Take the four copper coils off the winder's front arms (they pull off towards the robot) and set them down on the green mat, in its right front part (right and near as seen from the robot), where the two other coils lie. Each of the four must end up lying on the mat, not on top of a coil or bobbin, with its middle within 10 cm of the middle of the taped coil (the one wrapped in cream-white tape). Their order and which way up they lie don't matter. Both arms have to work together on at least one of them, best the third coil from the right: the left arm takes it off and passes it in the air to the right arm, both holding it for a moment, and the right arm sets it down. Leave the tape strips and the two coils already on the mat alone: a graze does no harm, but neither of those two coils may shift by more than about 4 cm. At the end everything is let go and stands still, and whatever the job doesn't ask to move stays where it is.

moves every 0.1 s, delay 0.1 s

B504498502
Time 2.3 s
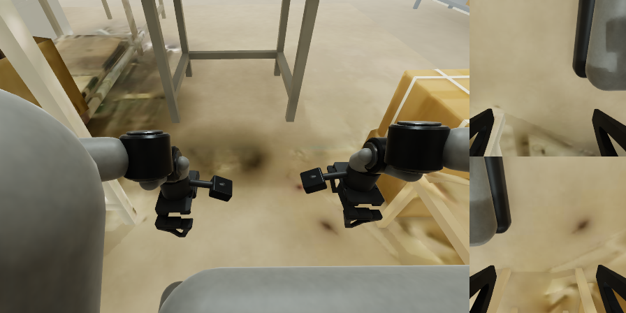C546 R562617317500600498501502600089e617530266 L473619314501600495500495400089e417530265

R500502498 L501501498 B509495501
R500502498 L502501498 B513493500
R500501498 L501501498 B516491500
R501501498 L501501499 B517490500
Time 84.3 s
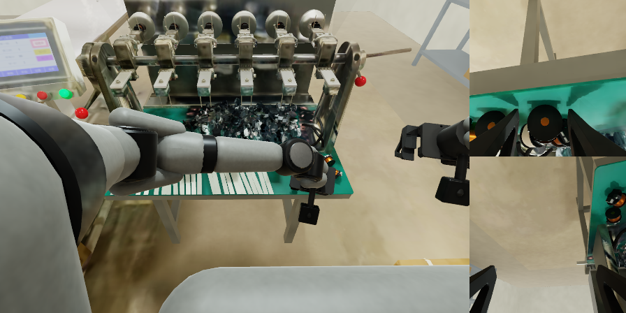C545 R599590339512586550402500522089e608499244 L547630350510587549403499522044e461552304

L501488499
L501485498
L498484500
L497484501
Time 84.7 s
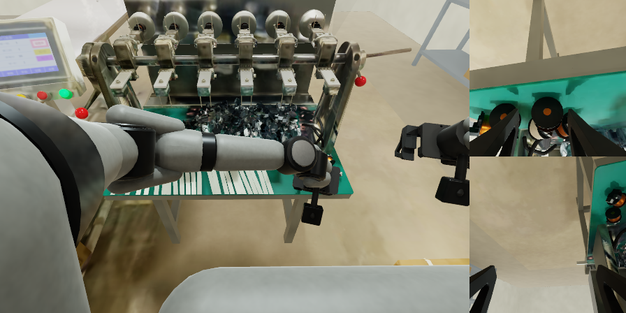C545 R599590339512586550402500522089e608499244 L549626348512587548403500523044e460551304

L498487501
L496488500500500501540
L494486499500500501540
L494485499500499501531
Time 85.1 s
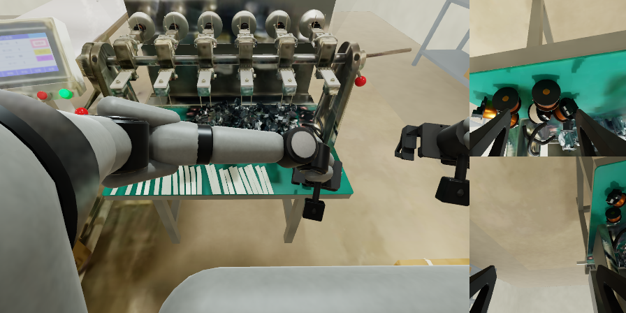C545 R599590339512586550402500522089e608499244 L548621348512587548403500524068e458548304

L494485500500499501512
L494485499
L495488500
L492490500
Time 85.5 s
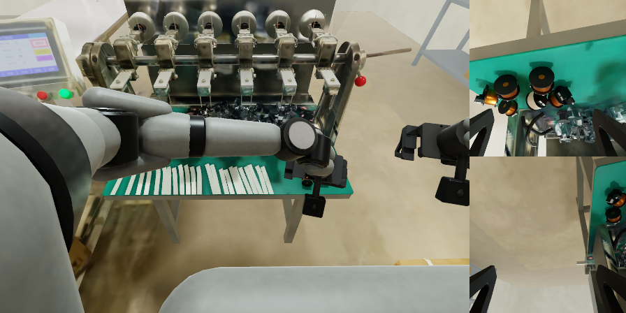C545 R599590339512586550402500522089e608499244 L546616347511587548403500523089e456545304

L489490498
L487489498
L487489498
L487489498
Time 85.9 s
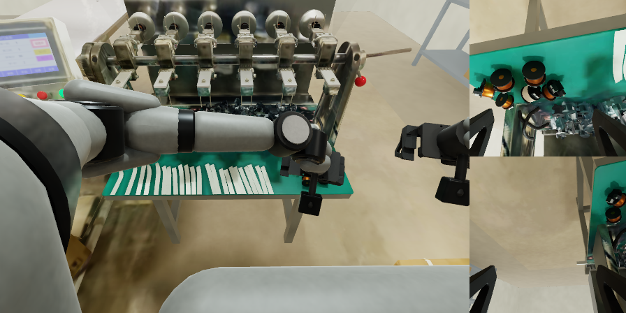C545 R599590339512586550402500522089e608499244 L543612346512587548403500523089e452542303

L488489498e490486496
L490490499
L490490499
L489492497
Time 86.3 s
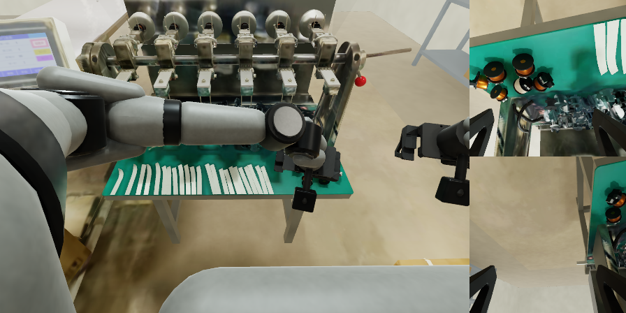C545 R599590339512586550402500522089e608499244 L539607345511587549403499523089e449537302

L487491497
L488491497
L488490497
L488490497
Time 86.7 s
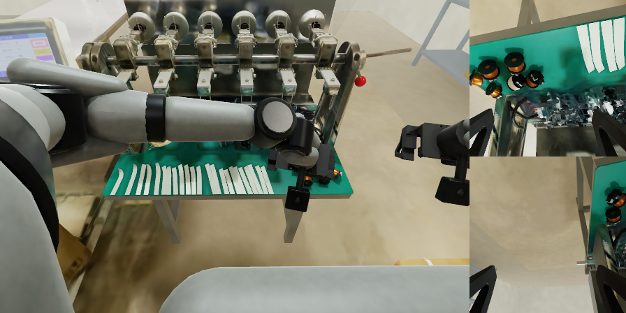C545 R599590339512586550402500522089e608499244 L535604344511587548403499522089e444534300

L488491497
L488491496
L489491496
L489490497
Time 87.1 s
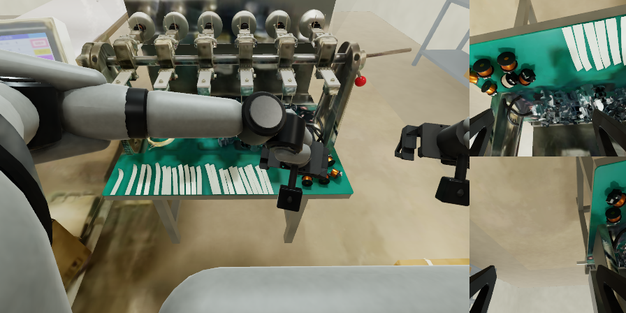C545 R599590339512586550402500522089e608499244 L530601342510587548403499522089e440531297

L488490497
L489489497
L489490497
L490490497
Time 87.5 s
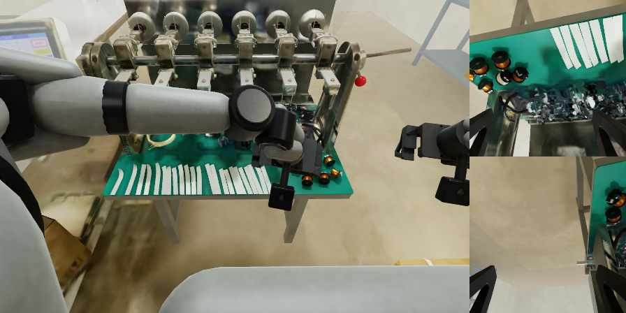C545 R599590339512586550402500522089e608499244 L525598340510587548403499522089e437527294

L493493498
L494493499
L494493498
L494492498
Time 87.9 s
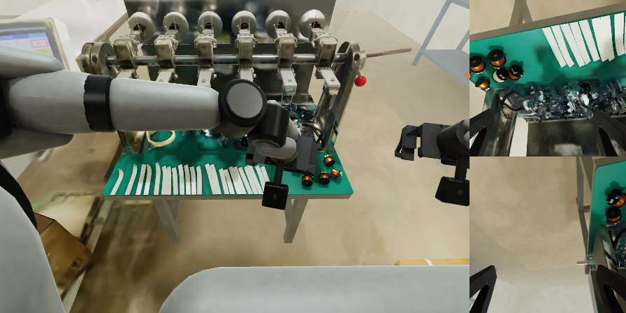C545 R599590339512586550402500522089e608499244 L522595339510587548403499522089e434525292

L494493498
L495494498
L495494498
L496494499
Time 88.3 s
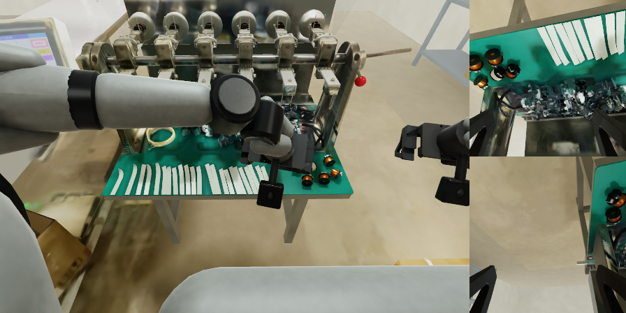C545 R599590339512586550402500522089e608499244 L520593338510587548403499522089e432523290

L496495499
L497496498e499490495
L497495498e499489495
L496496499
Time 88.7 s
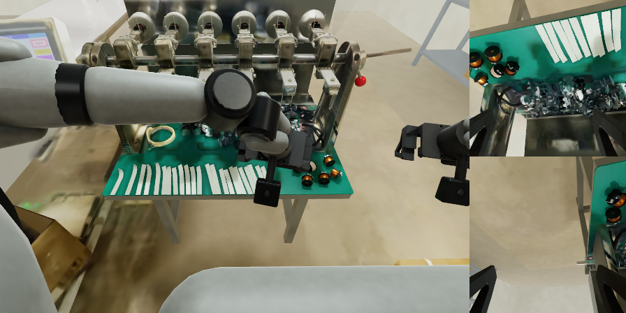C545 R599590339512586550402500522089e608499244 L519591338511587549403499523089e431521288

L495497499
L496497497
L497496498
L496497498
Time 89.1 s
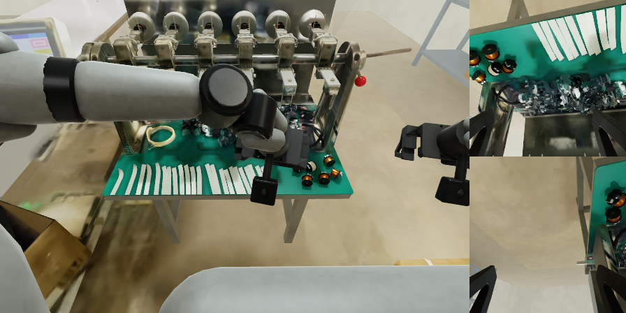C545 R599590339512586550402500522089e608499244 L517590338510587549402499522089e431518286

L497497497
L497496497e500490494
L498497498e501489495
L498498500
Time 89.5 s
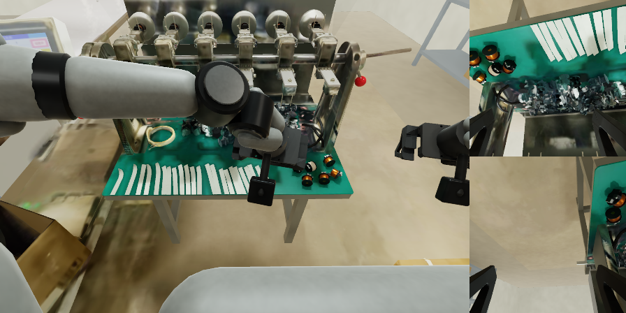C545 R599590339512586550402500522089e608499244 L516589337511587548403499523089e430517285

hold
L498501500
hold
hold
hold
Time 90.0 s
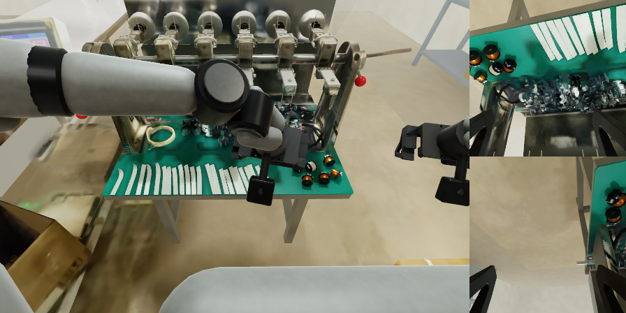C545 R599590339512586550402500522089e608499244 L516588337511587549403499523089e430515285

hold
hold
hold
hold
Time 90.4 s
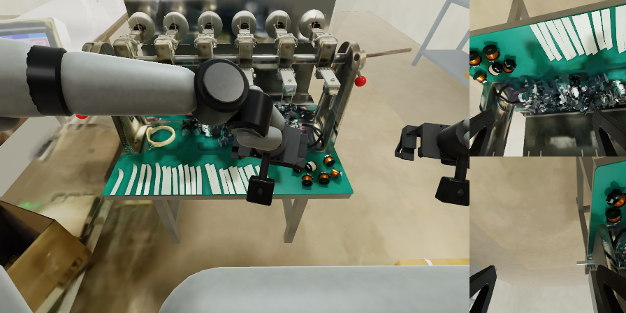C545 R599590339512586550402500522089e608499244 L516588337511587548403499523089e430515284

hold
hold
hold
hold
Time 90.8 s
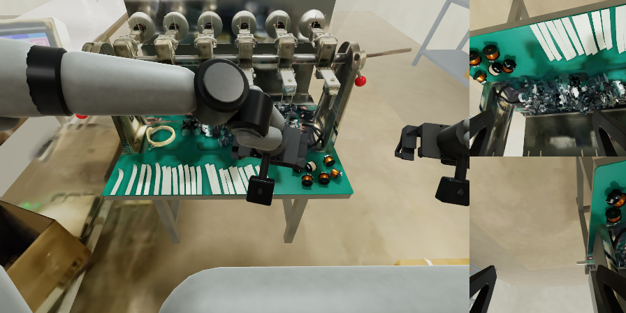C545 R599590339512586550402500522089e608499244 L516588337511587548403499523089e430515284

hold
hold
hold
hold
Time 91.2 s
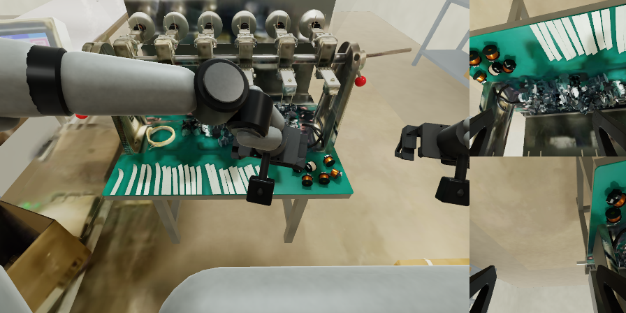C545 R599590339512586550402500522089e608499244 L516588337511587548403499523089e430515284

done
